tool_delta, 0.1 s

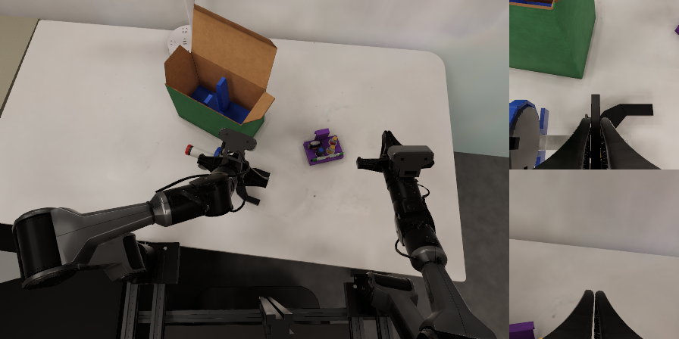R 311 663 322, -1 21 98, 100 0 1, 0. L -35 719 279, 16 81 56, 94 5 -35, 6. Camera 878, 0 94 34, 100 0 0

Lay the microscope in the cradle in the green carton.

R500500500500500500500 L523502479496507497494
